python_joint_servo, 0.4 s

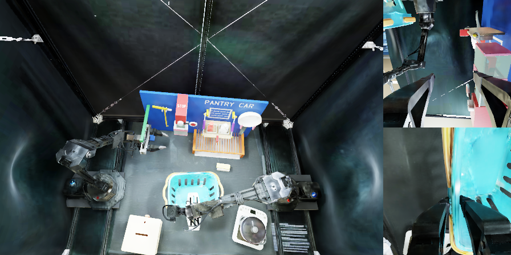R joints 15 29 -24 -5 86 15, -115 4 140, 10 -2 -99, 99 3 10, 12. L joints 67 1 52 -101 73 -37, 204 155 206, -9 -99 -9, 100 -9 0, 53. Camera -231 66 1244, 45 -4 -89, 1 -100 5
right.servo_j([0.268, 0.513, -0.422, -0.083, 1.507, 0.259])
right.gripper.move(0.012)
left.servo_j([1.171, 0.015, 0.904, -1.759, 1.278, -0.652])
left.gripper.move(0.053)

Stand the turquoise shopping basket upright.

right.servo_j([0.268, 0.516, -0.406, -0.086, 1.484, 0.264])
right.gripper.move(0.000)
